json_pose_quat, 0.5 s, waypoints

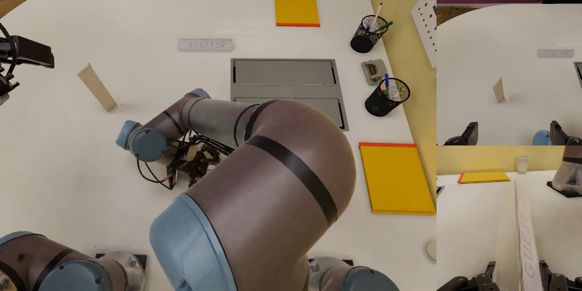R 295 4 12, -20 -82 -54, -97 23 0, 56. L 372 345 425, 49 2 -87, 0 -100 -2, 88. Camera 76 2 765, 39 2 -92, 2 -100 -1
{"right": {"position": [0.295, 0.004, 0.012], "rotation": [0.375, 0.544, -0.690, 0.295], "gripper": 0.056}, "left": {"position": [0.372, 0.345, 0.425], "rotation": [0.009, -0.967, 0.001, -0.255], "gripper": 0.088}}

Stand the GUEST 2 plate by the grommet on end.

{"right": {"position": [0.294, 0.002, 0.096], "rotation": [0.340, 0.558, -0.708, 0.269], "gripper": 0.035}}
